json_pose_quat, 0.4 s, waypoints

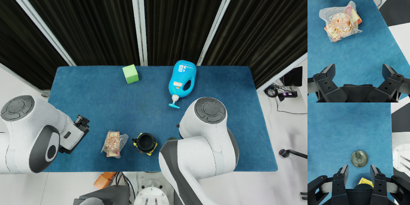R 328 -115 170, 0 0 -100, -100 6 0, 40. L 301 310 168, 0 0 -100, -88 48 0, 85. Camera 193 1 835, 39 3 -92, 7 -100 0
{"right": {"position": [0.328, -0.115, 0.170], "rotation": [0.001, 0.687, -0.726, -0.001], "gripper": 0.040}, "left": {"position": [0.301, 0.310, 0.168], "rotation": [0.002, 0.508, -0.861, -0.001], "gripper": 0.085}}

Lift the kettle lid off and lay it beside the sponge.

{"done": true}
